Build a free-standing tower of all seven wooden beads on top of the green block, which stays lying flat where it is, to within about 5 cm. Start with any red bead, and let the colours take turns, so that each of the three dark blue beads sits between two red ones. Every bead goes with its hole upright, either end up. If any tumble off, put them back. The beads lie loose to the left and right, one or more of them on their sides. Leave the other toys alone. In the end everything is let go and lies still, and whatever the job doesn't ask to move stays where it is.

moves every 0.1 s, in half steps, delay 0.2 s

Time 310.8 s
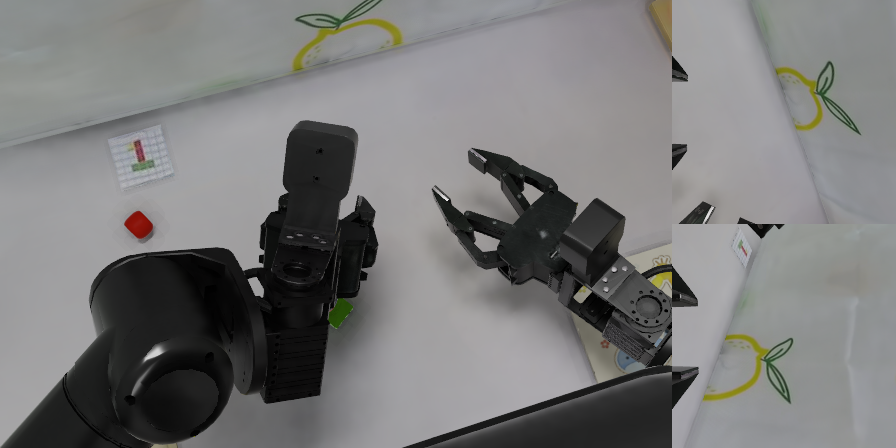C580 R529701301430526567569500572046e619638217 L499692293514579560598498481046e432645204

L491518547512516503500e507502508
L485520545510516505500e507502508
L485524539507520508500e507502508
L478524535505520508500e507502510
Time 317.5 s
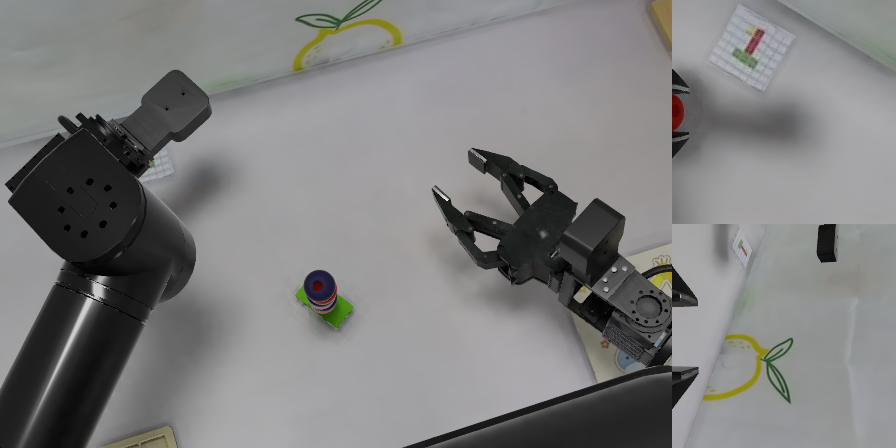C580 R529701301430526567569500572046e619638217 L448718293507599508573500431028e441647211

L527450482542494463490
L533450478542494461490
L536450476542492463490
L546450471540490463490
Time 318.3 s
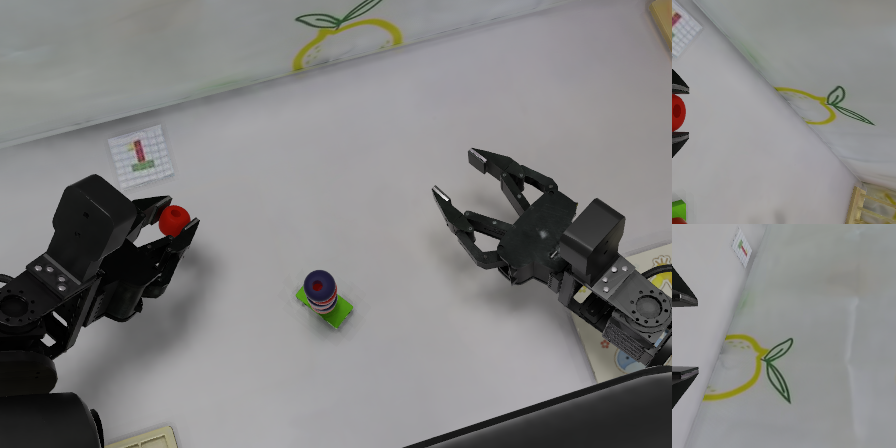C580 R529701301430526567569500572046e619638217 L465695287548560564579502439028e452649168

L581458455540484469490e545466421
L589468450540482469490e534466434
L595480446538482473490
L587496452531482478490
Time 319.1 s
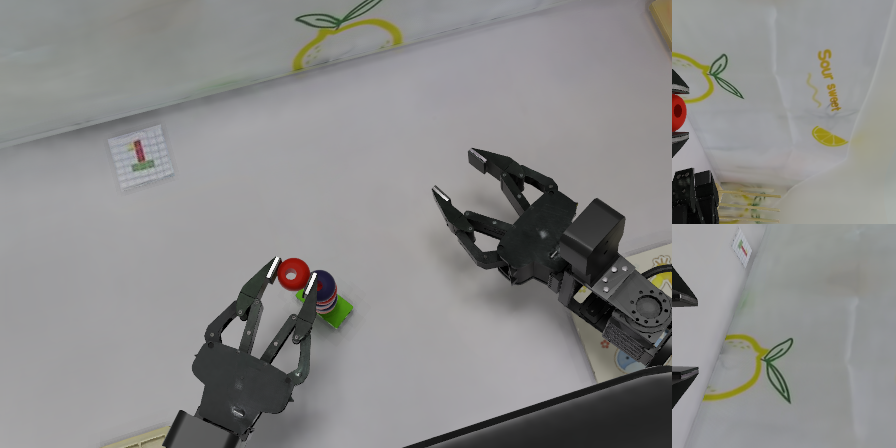C580 R529701301430526567569500572046e619638217 L494684272540504592592500460028e469642149

L506504500e490504505
Le490504505
hold
hold
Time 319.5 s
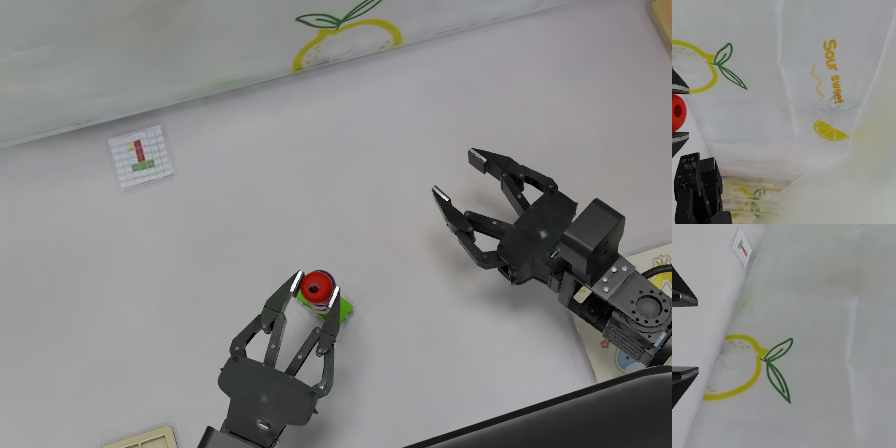C580 R529701301430526567569500572046e619638217 L497685271540504592592500460028e467642150

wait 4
L502504502
L504508506
L505508510e467510518
L505506508e455510517
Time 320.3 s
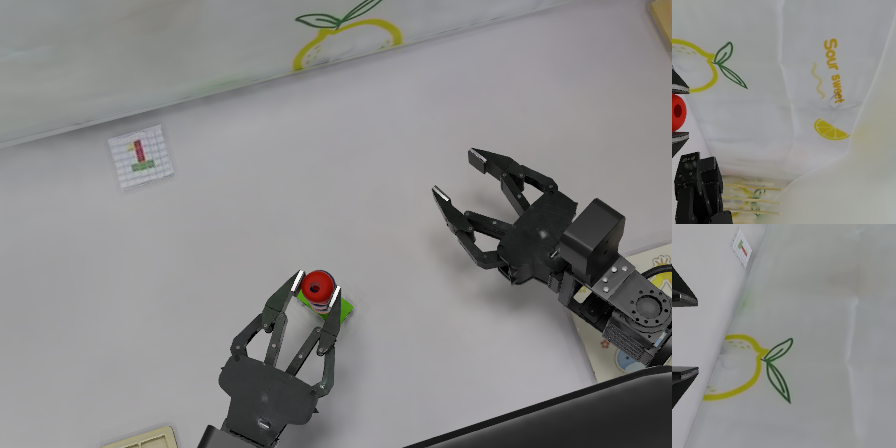C580 R529701301430526567569500572046e619638217 L497686272540504592592500460028e465642150

L506510502
L506512500
L500508500e481504511
Le480504507
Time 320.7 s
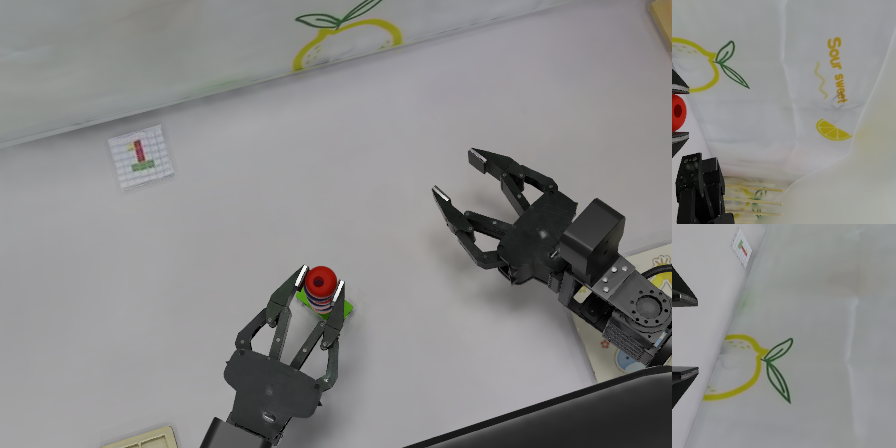C580 R529701301430526567569500572046e619638217 L498688272540504592592500460028e461644153

hold
hold
hold
hold
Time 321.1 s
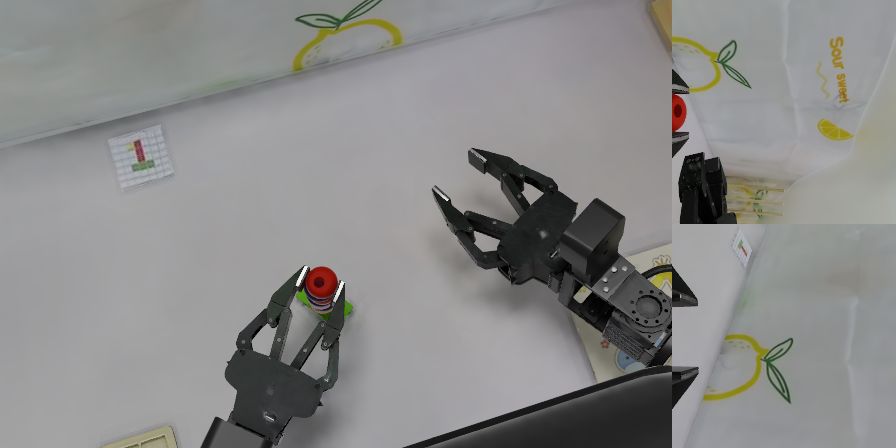C580 R529701301430526567569500572046e619638217 L498688273540503592592500460028e459644153

L500500500502500500520
L500500500502500500520
L500500500500500500517
L502498500500500500506e486500503
Le486500503
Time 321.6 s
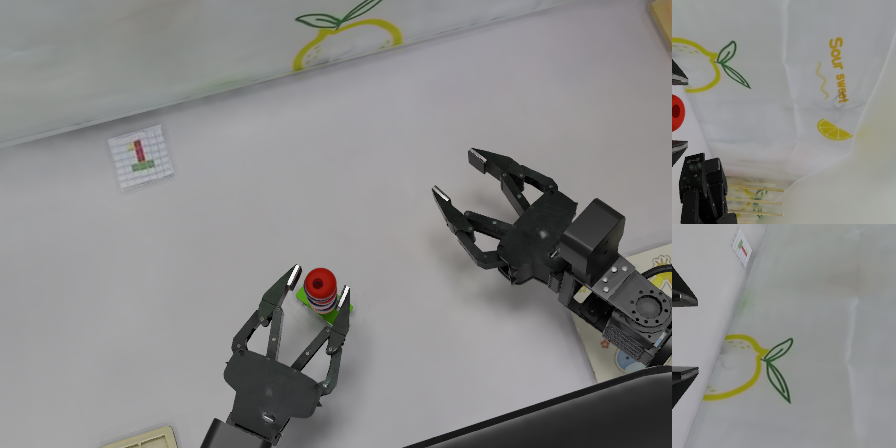C580 R529701301430526567569500572046e619638217 L497688273540503592592500460045e458644154

hold
hold
hold
L495494490
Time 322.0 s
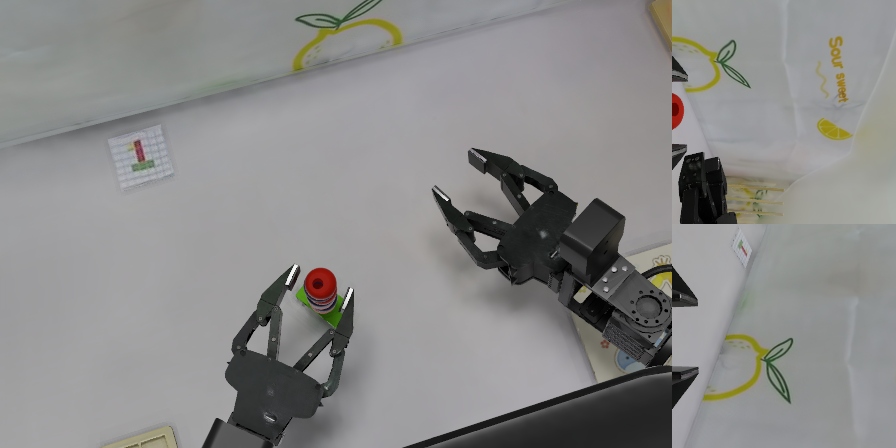C580 R529701301430526567569500572046e619638217 L498688273540503592592500460046e457644153

L491488483
L484478465
L479470453
L474460442e459456451
L474452438e456448447
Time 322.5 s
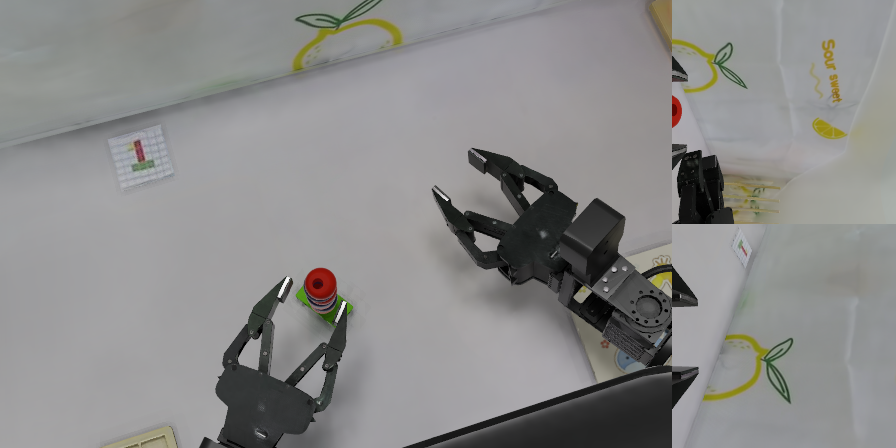C580 R529701301430526567569500572046e619638217 L495684267540503592592500460046e454640148

L483468453
L490486469
L493496486
L496500494
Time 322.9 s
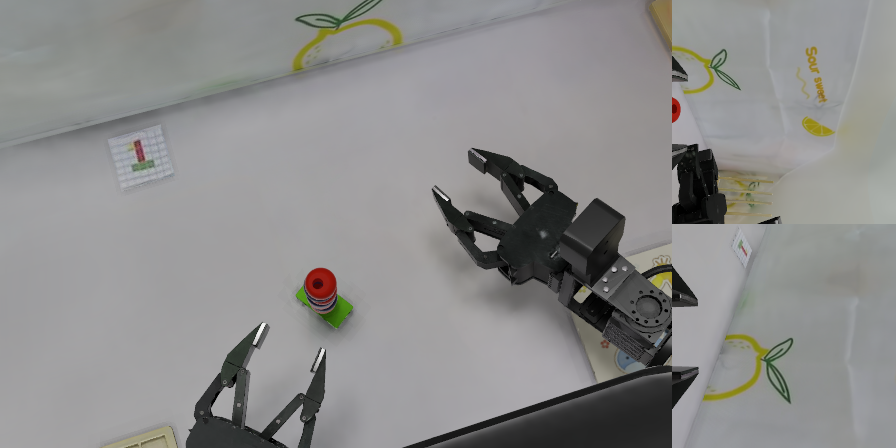C580 R529701301430526567569500572046e619638217 L491677258540503592592500460046e449633141

hold
hold
hold
hold
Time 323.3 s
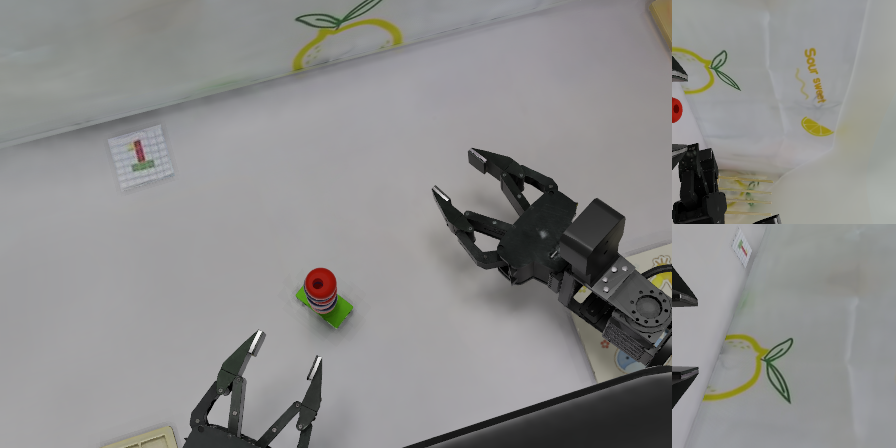C580 R529701301430526567569500572046e619638217 L491677257540503592592500460046e448632140

hold
hold
hold
hold
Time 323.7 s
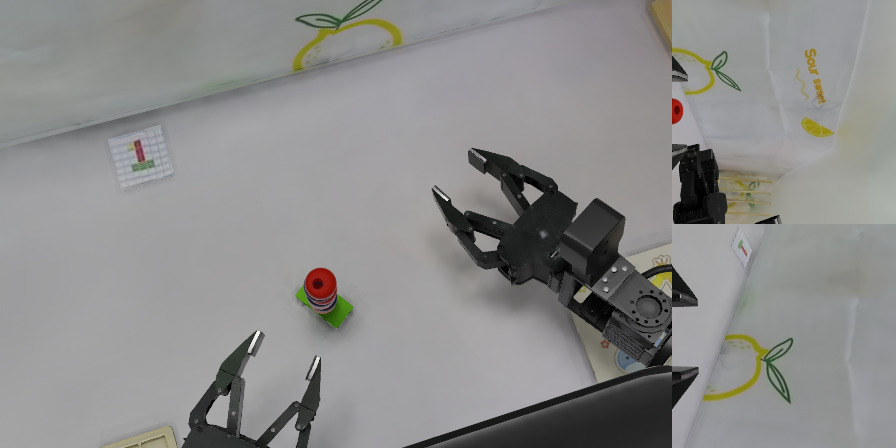C580 R529701301430526567569500572046e619638217 L491677257540503592592500460046e448632140

hold
hold
hold
hold
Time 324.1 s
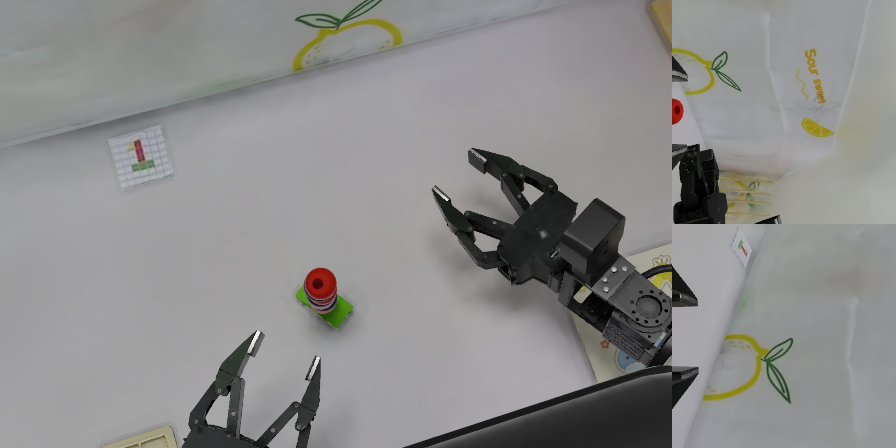C580 R529701301430526567569500572046e619638217 L491677257540503592592500460046e448632140

hold
hold
hold
hold
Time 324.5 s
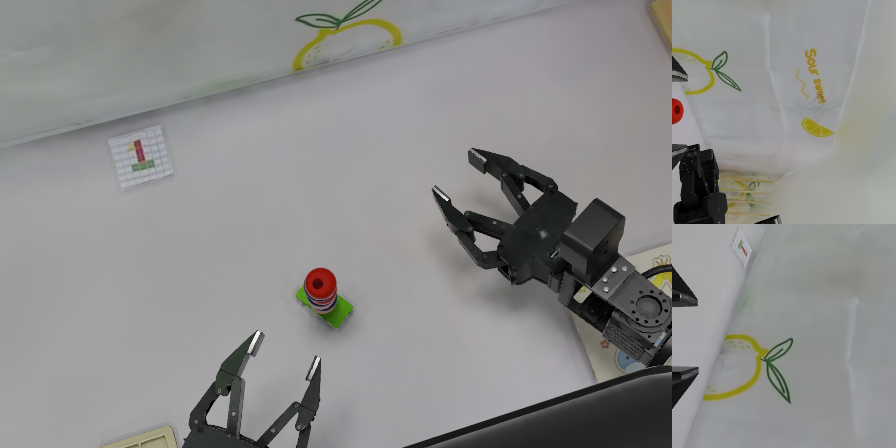C580 R529701301430526567569500572046e619638217 L491677257540503592592500460046e448632140

done
